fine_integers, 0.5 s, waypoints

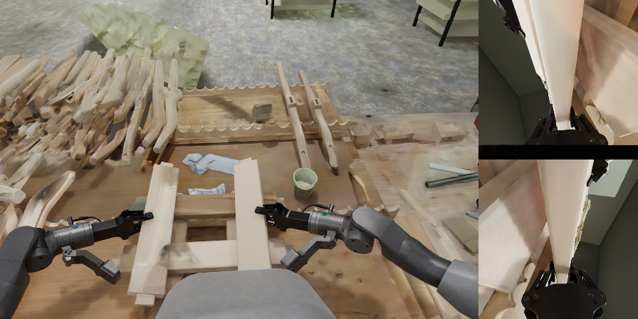R 511 -57 123, 48 83 -28, 0 32 95, 21. L 507 237 120, 50 -82 -28, -1 31 -95, 21. Camera -45 20 790, 76 -3 -65, -4 -100 0
51128,-5693,12338,4044,21984,15856,2114,50680,23744,12041,-4287,21865,-15746,2096

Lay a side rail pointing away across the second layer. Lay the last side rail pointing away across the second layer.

51136,-5667,12321,4009,21951,15888,3638,50732,23701,12101,-4254,21803,-15802,3574
